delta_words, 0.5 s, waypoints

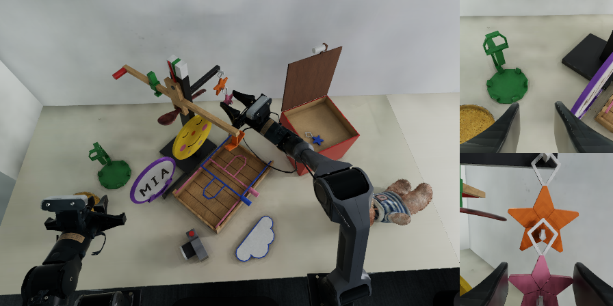R 12 636 535, -77 -10 63, 63 -2 77, 49. L -308 625 208, -7 56 82, 100 1 7, 24. Camera 895, 2 88 48, 100 -2 0

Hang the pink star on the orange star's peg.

R left 2 away 2 tipaway 0 close 11 L right 0 close 1
